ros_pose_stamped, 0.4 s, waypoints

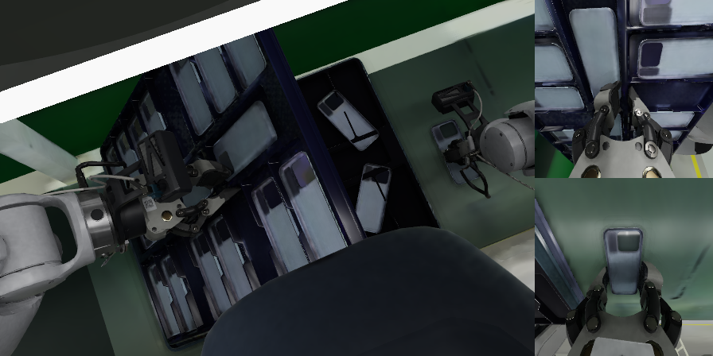R 292 -425 15, 21 0 -98, 0 -100 0, 52. L 319 23 374, 0 -94 -35, -100 -1 1, 10. Camera 193 19 1003, 18 -7 -98, -37 -93 0
right_pose: {position: {x: 0.2916, y: -0.4246, z: 0.0150}, orientation: {x: -0.995, y: 0.001, z: -0.104, w: 0.000}}
right_gripper: {position: 0.0517}
left_pose: {position: {x: 0.3194, y: 0.0232, z: 0.3740}, orientation: {x: 0.584, y: -0.576, z: 0.402, w: 0.407}}
left_gripper: {position: 0.0104}

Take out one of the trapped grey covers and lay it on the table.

right_pose: {position: {x: 0.2920, y: -0.4242, z: 0.0148}, orientation: {x: -0.995, y: 0.000, z: -0.104, w: 0.000}}
right_gripper: {position: 0.0638}
left_gripper: {position: 0.0000}
